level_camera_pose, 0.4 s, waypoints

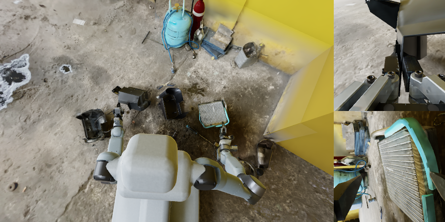R 472 1376 346, 11 38 92, 8 92 -39, 90. L -410 1375 544, -14 26 96, 99 12 11, 5. Camera 1502, 1 95 32, 100 -1 0
R618844337511538592508592461090 L398844386486526596599512511005

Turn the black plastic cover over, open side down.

L397856378486526595599511511000
